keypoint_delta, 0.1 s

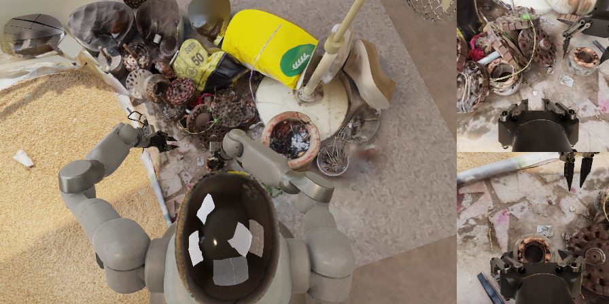R -72 1515 429, -34 94 0, -4 -1 100, 96. L -230 1497 518, 54 82 18, 33 -1 -94, 28. Camera 1552, 0 95 31, 100 0 0

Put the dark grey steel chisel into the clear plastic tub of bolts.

R511479497501500495501502504 L500500500499500504502500496
